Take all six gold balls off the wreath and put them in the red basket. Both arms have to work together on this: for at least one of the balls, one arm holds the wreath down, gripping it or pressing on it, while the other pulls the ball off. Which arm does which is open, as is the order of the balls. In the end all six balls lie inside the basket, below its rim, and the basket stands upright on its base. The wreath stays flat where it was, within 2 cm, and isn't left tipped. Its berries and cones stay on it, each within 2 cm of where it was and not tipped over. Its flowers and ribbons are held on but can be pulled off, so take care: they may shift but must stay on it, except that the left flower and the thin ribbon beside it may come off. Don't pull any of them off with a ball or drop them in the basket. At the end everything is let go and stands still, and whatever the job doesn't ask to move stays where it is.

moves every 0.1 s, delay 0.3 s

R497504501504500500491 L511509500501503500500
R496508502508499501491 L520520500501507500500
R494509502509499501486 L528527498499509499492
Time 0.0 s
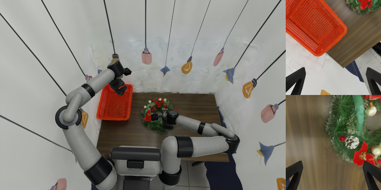C559 R536767353498600499502501600089e591681299 L457702382503600501568499427089e427638311

R495510499508499501492e498498500 L528529499499509499492e512502509
R497507500506500501500e497494501 L524523499500508499500e513499505
R498503504507499500491 L522521499501508500496
R495502508510498501491 L525519502502508499500
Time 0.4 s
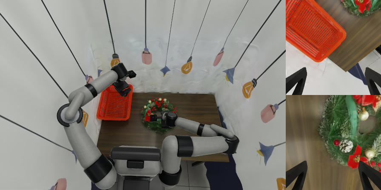C559 R534770354497599510501490599072e591682299 L467710382505600503560500420081e428640314

R495504504507499501495 L523520499500507500500
R494508499506499501492 L526525497500508500496
R494508500508499501491e496499504 L527525499501509499500
R494507498506499501495e496496504 L524523497500508499500
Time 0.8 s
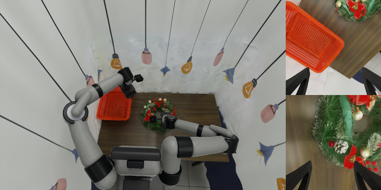C559 R533771356497598519502481598062e590681299 L475717383505600505552502415077e432641317

R497503505507499501491 L523524498500508499495
R495502510510499501491 L526525499500508499495
R496505504507499501500 L523524498500507500500
R495507500506499501492e497502505 L524524499500508500496
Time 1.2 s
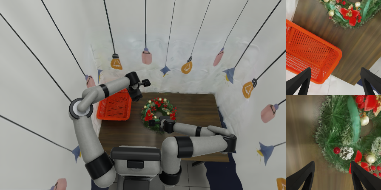C559 R531774355497596527501473596049e589683300 L485724383507599507542504409070e435644322

R496507501507499501491e496502506 L525525500501509500500
R495505503506499501495 L522523499501508500500
R494504504507499501491 L522522500501508500495
R494507502508499501491 L523524502502508500495
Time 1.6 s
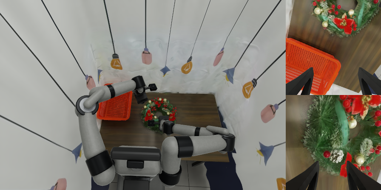C559 R530777356496593536500464593035e589685301 L495733382509599507531504405063e439648327

R496508501506499501500 L521523501501507500500
R497508500506499501492e497505505 L523524499501508500500
R497508501508499501492e496507506 L524525501502509500500
R496506501506499501495 L521523499501508500500
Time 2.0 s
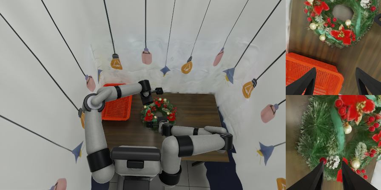C559 R527778358494589545500455589026e588687303 L506740382512599508521505402058e444653332

R493505502507499501491 L522524498500508500491
R494507501508499501492 L523525501501508500491
R495507500506499501500 L521524499500507500500
R497507501506500501491 L523525496500508500500
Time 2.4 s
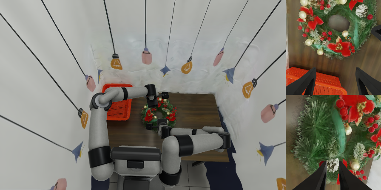C559 R526781359494584553499447585013e588691304 L515748383514599510510508401053e450658336

R496507502508500501491 L525526498501509500500
R497508500506499500500 L521524496500508500500
R499504499e503513493 L523524494499508500491
Re505510491 L525525498500509500491
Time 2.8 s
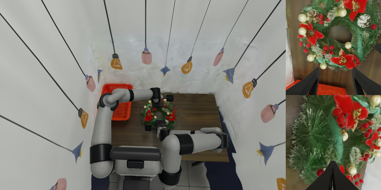C559 R524783359492579561499439579000e587696305 L524756384515598512500512401048e457664338

R502502496 L522523496500508500500
R504503498 L521523494499508500500
R502500500 L519522497500507500500
L516521497500506500500
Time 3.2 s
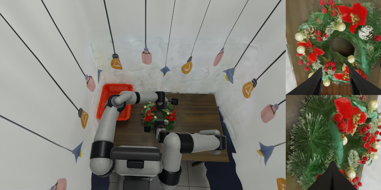C559 R523784359491577563498437577000e588700304 L534764383518598511490513401039e464671340

L514518495499506500500
Re503505494 L509515497499504501495
Re503506494 L505514498499502501495
R500502497 L504513497
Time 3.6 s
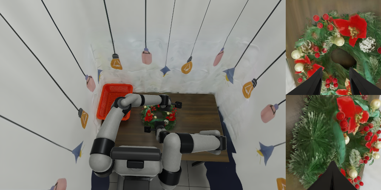C559 R523784359491577563498437577000e588701303 L541770383520597511482515403039e470676340

R500502498 L503512496
L502510497
L501509497
L501509497
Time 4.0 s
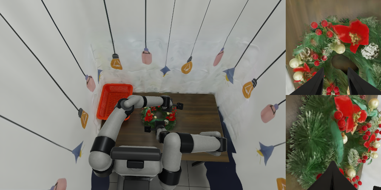C559 R523784360491576564498436577000e588701302 L543774384519597511481515403034e473679340

L501509497
L501508498
R500499501 L500506498
L499505497
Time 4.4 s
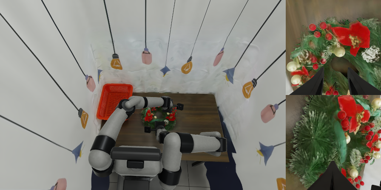C559 R523785359492577563498437578000e588702302 L544776384519598511481515403034e474681340

L499504497
L499504497
L499504497
L499504498
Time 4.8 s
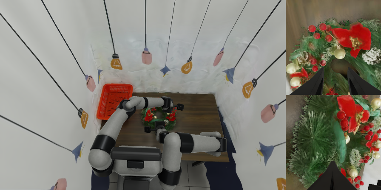C559 R523785359492577563498437577000e588702302 L544777383520597511481515403034e474682340

L499502499
hold
hold
R499508504
R499516507
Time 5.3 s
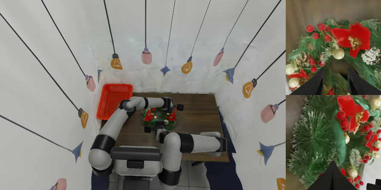C559 R523785359492577563498437577000e588703302 L544778383519598510480514403034e474682340

R497522508
R494523507
R492522507
R493522507e495523498
R494520502e498522494
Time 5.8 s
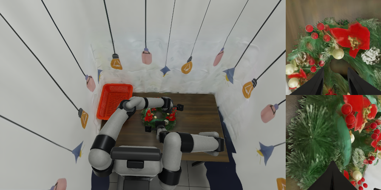C559 R525791362494577563498436577000e587707303 L544778383519598510480514403034e474682340

R496519493
R497513493
R497509494
R496507493
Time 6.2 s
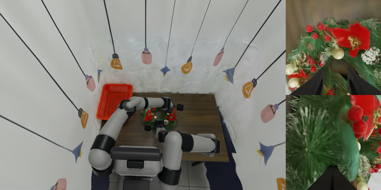C559 R524798365494577564499436577000e586714303 L544778383519598510480514403034e474682340

R497508491e501510490
R497507493e502510490
R497510488497500502500
R499509490
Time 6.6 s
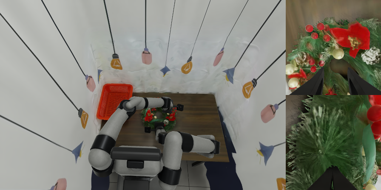C559 R524800364494576565498435576000e585716301 L544778383519598510480514403034e474682340

R499509491
R498510489
R499511488
R499512487
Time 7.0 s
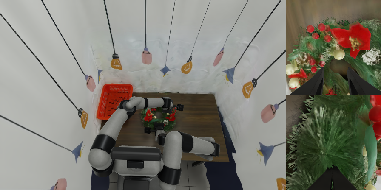C559 R524800363493575566499434575000e586718299 L544778383519598510480514403034e474682340

R499511488497499500500e501507491
R499511488496499500500e501507492
R500511487495500501500
R500511488496500501500
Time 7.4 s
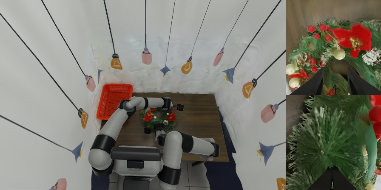C559 R524800363493573568498432573000e586719298 L544778383519598510480514403034e474682340

R500511488495500501500
R500511488495500500500
R500511488496500500500
R500511488496500500500
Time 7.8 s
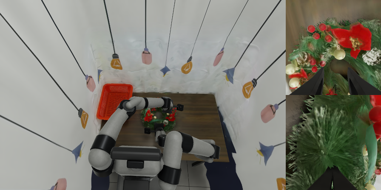C559 R524800363493573568499432573000e586720297 L544778383519598510480514403034e475683340

R499511488495500501500 L501509498
R499511488495500501500 L502517498
R500511488495500500500 L503523497
R500511488496500500500 L504523497
R500511488496500500500 L505520499
R499511488496500501500 L505518500
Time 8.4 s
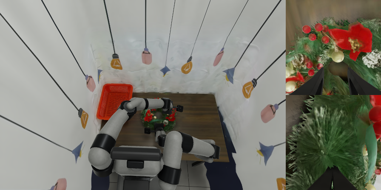C559 R524800363493573568499432573000e586720297 L544783382518598509480513403034e476686340

R499511488495500501500 L505515501
R500511488495500500500 L504514501
R500511488495500500500 L503508501501501499475
R500511488495500500500 L502503500500501499475
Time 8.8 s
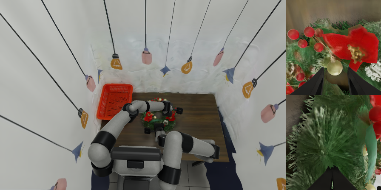C559 R524800363493573568499432573000e586720297 L545791382518598509480512403034e478691339

R499511488496499500500 L500501500500500500488
R499511489496499501500 L500501501500500500491
R500511489496500500500 L500497500500499500491
R500511488495500500500 L499493500501499500491
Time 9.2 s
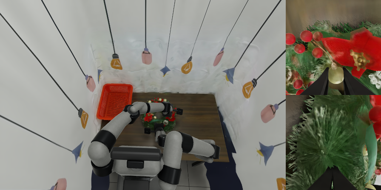C559 R524800363493573568499432573000e586720297 L546793382519598509479513403020e479693339

R500511489495500500500 L497483500
R499511489496500500500 L496476498
R500511489496500500500 L495469501e486480505
R499511489495499500500 L492467504e485478504
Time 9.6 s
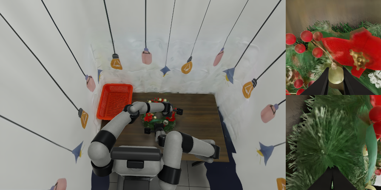C559 R523800363493573568499432574000e586720297 L546791381519598509478513403019e477691339

R500511488495499500500 L492480506
R500511489496500500500 L494492505
R500511489496500500500 L497499501
R500511489496500500500 L498499501
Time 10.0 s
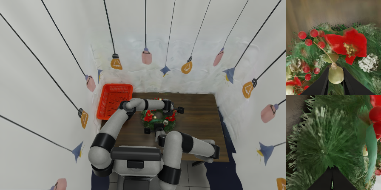C559 R523800363493574567499432574000e586720297 L545780381519598510477514404019e474685340

R500511489496500500500
R499511489496500500500
R499511489496500500500
R500511488496499500500
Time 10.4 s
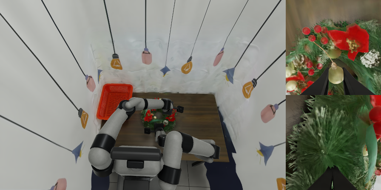C559 R523800363493574567499432574000e586720297 L544780381519598510478514403019e473684340

R500511488496499500500
R500511489496500500500
R500511489496500500500 L487499504
R499511489496500500500 L474499508500501499490
R500511489496500500500 L463499515
R500511489496500500500 L459498518
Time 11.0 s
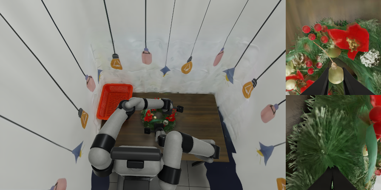C559 R523800363493574567499432574000e586720297 L543780381519598509479513403019e471683341

R500511489496500500500 L469499512501501501490
R499511489496499501500 L472498510
R500511489496499500500 L469499510501502500490
R500511489496500500500 L471499510
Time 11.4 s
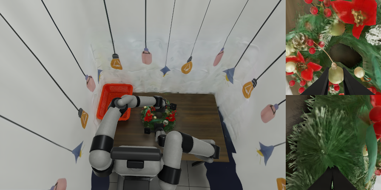C559 R523800363493574567499432574000e586720297 L529779387520598510480514403019e462680342

R500511489496500500500 L466499512501501501490
R500511489496500500500 L467498510
R500511489496500500500 L471499508
R500511489496500500500 L467500511500502501490
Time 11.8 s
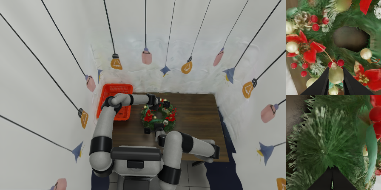C559 R523800363493574567499432574000e586720297 L519778391521597511479516404019e455677342

R500511489496500500500 L467499510500503500490
R500511489496500500500 L470499508
R500511489496500500500 L468499509
R499511489496500500500 L467499509500503500490
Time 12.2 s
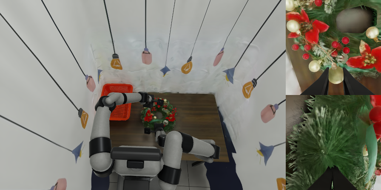C559 R523800363493574567499432574000e586720297 L508778395522597511477516404019e448675342

R499511489496499501500 L471500507
R500511489496499500500 L465500509
R500511489496500500500 L466499510
R500511489496500500500 L471498510501502501490
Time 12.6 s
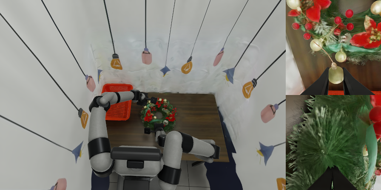C559 R523800363493574567499432574000e586720297 L496777399523597512476517404019e441674341

R500511489496500500500 L465499511
R500511489496500500500 L465499509
R500511489496500500500 L468500508
R500511489496500500500 L465501508500502501490
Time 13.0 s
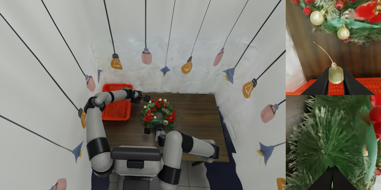C559 R523800363493573567499432574000e586720297 L486777403524596512475518405019e436673339

R500511489496500500500 L465501509
R499511489496500500500 L467502507
R499511489496500500500 L467507506
R500511488496499501500 L468510506
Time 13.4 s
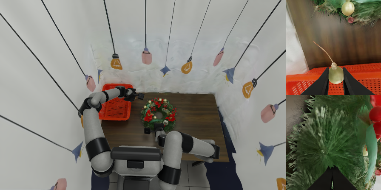C559 R523800363493573567499432574000e586720297 L474775409525596513473520406019e432673338

R500511488496499500500 L472511504499502501490
R500511489496500500500 L474519504
R500511489496500500500 L479527504
R500511489496500500500 L484528500
